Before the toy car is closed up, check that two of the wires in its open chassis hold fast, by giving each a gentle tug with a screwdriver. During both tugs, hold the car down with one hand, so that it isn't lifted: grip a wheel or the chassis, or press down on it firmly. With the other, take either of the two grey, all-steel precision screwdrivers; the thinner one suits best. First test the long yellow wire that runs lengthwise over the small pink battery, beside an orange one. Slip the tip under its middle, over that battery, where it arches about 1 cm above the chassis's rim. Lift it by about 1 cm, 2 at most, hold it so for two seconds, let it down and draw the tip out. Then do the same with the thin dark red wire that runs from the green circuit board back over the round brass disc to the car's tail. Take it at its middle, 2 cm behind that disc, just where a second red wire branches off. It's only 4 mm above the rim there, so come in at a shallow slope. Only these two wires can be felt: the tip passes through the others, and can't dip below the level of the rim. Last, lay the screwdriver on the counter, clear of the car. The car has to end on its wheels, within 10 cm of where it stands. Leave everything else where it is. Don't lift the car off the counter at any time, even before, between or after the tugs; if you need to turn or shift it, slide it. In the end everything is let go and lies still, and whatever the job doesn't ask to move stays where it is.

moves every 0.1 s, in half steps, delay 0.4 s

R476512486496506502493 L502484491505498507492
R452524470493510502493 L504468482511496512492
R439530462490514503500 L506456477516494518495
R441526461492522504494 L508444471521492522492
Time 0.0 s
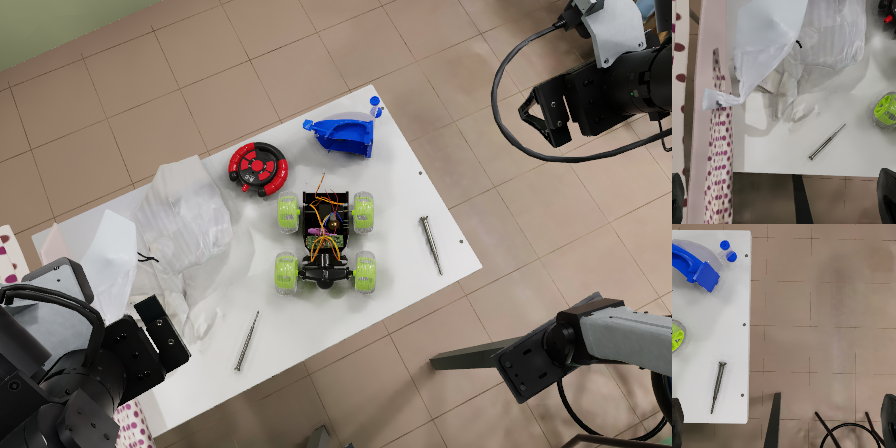C573 R560627326477587543588500548098 L439630257477590538587501549098

R446518462495530506494 L505442468523492523492
R449518465495532506500 L500446472521490522495
R447520463495534506493 L497448475519490521491
R448522466495534506493 L499448476521490522492
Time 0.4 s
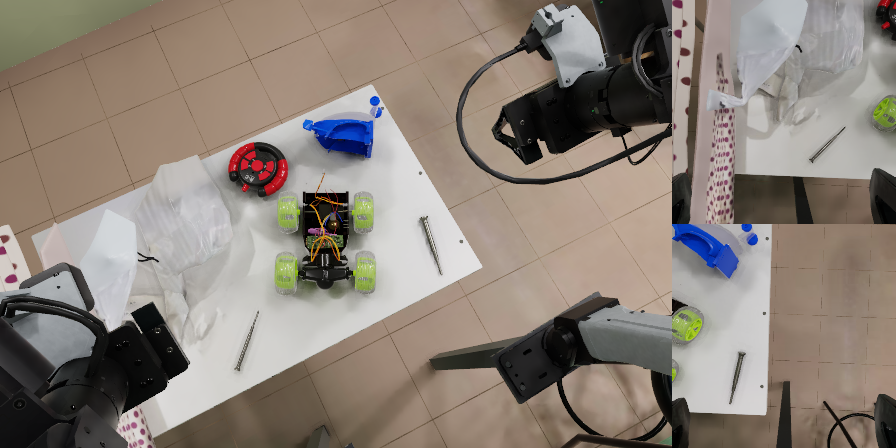C573 R550633320477590536588503548089 L441625255472586543587503550087

R448526469493532505500 L497448475521490522500
R444530471492534504493 L498442473523488523491
R441536471490534503493 L498440473523488523491
R441536471490532503500 L496442476523490523495
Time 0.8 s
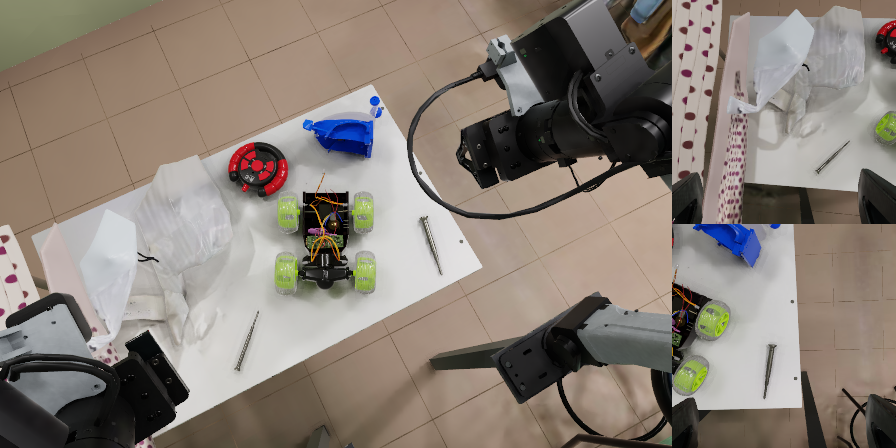C573 R539637313478592533591507540080 L442618250463579549585506553075

R442536470490532503494 L494438475524490524492
R440534470492532504494 L497434475526490526492
R441534468492530504500 L500434477523492526500
R438534469492530504493 L502448488518496519500
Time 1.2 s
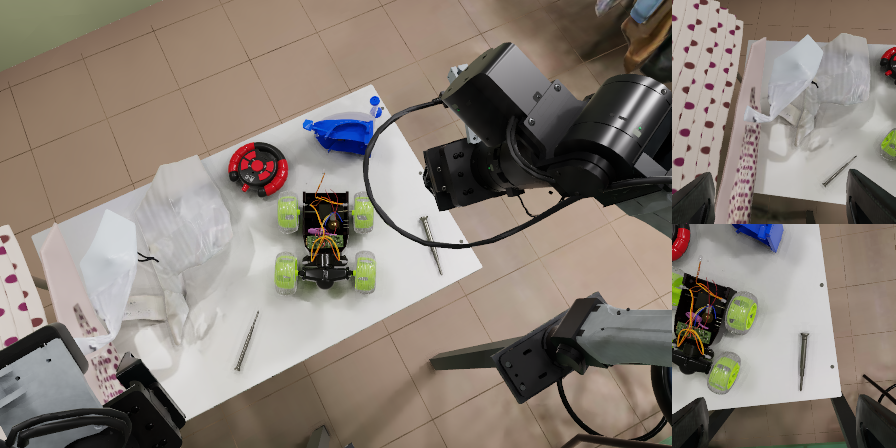C573 R529642306480594530595510531074 L443611246454570554582509557067

R438534469492530504493 L498462496514498514500
R438532469492528504500 L496470502510500510500
R435528469492528504493 L496472502510500510500
R431522468492528507493 L499474504508502509500
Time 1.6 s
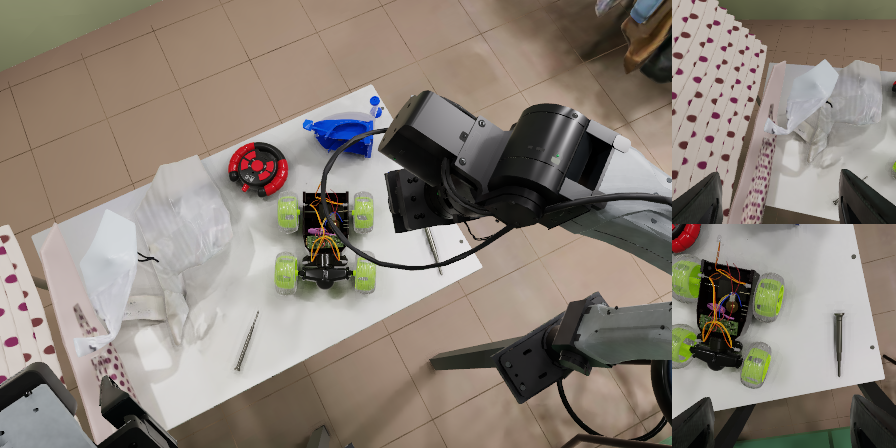C573 R520647300482595526597513522067 L443606242446562556578511562060

R431518468494528508500 L499474504508502509500
R429520464491526508494 L500476503508502506500
R430524462489526507494 L502480501508502506500
R431526461489526507500 L502484501505500504500
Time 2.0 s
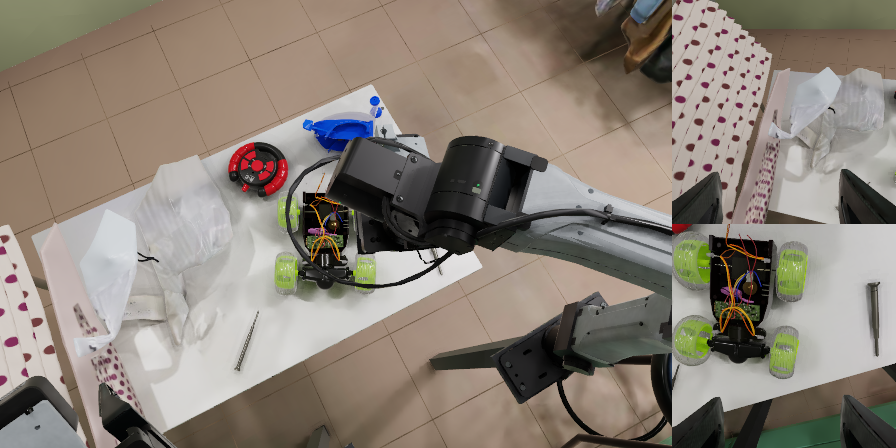C573 R510654294485597521599513511057 L443604241443559557577512563060

R432528457489522507500 L502492501
R430530452489520507500
R434528455491518505500
R433532452491518505492
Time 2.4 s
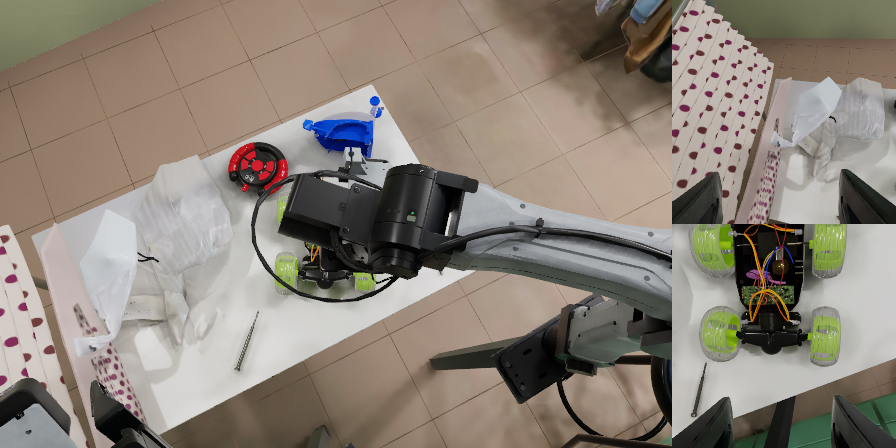C573 R498660287485597518599515499050 L443601241442556559576512564060

R433534452491518505492
R436534452491518505500
R435536451490516503500
R435538451490516503500
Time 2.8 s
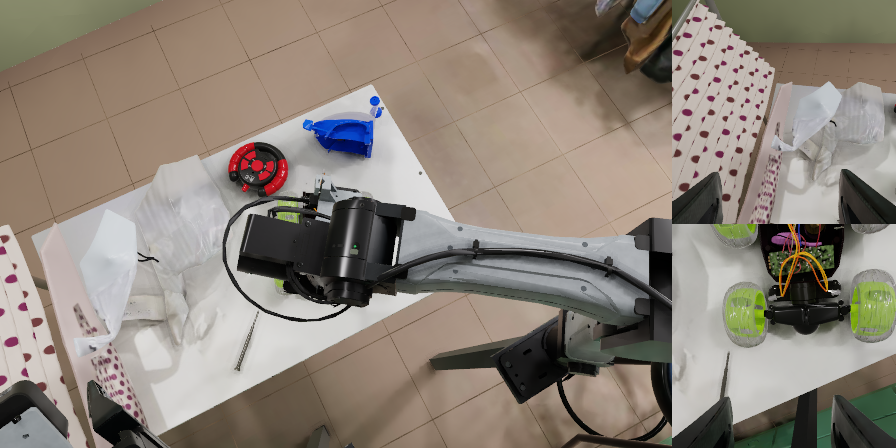C573 R488666280485598515598517491046 L443601241441555559576512564060

R437536450490516503500
R440540450490516503493
R440542450490516503493
R437544447490516503500
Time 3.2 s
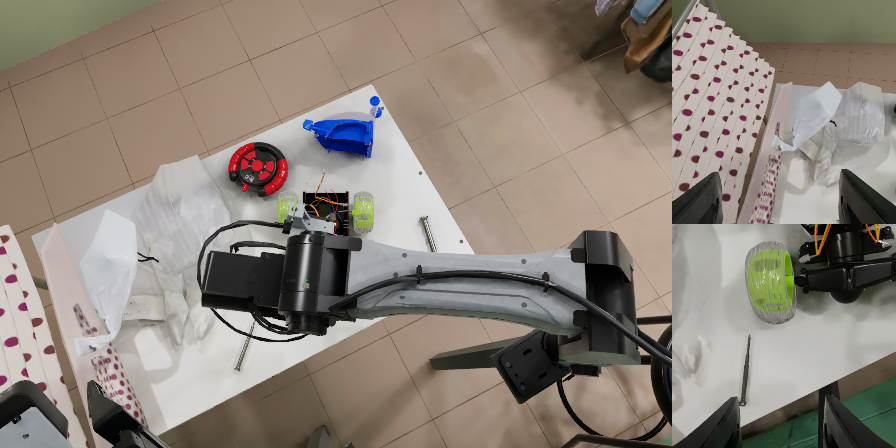C573 R477672273484598513597518485042 L443601241441555559576512564060

R452536457493512499500
R457542458491512498500
R460544460492514497500
R468540467492512497500
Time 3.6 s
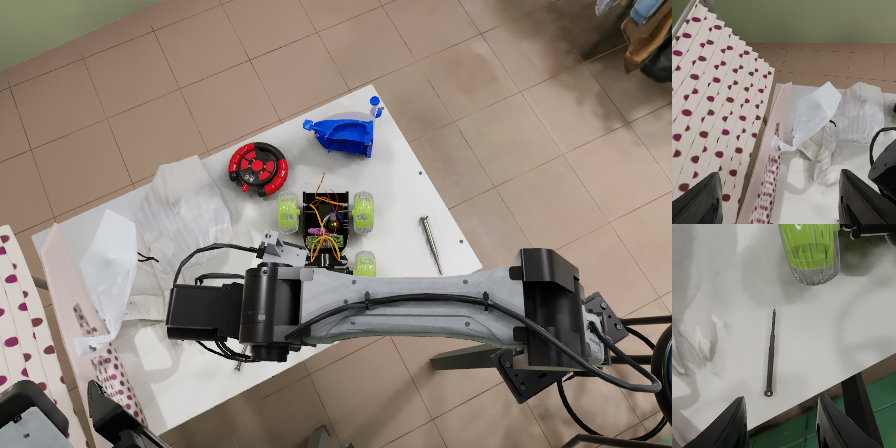C573 R469678267483598510596519479036 L443600241442555560576512564060

R484548475494508488493
R500548484496506482493
R505546491498504480500
R519536492498502480500
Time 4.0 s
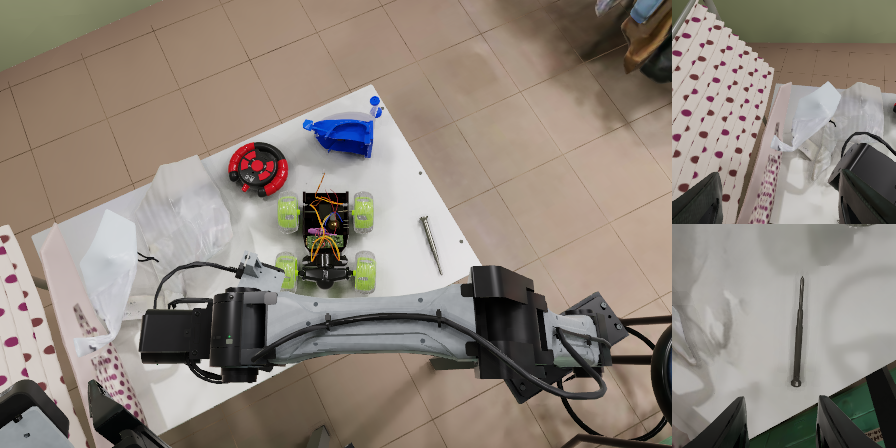C573 R459685261482598508594520473036 L443600241442555560576512563060

R526534493499502479500
R525528494499502482500
R522530495499502482500
R525534494501502480500
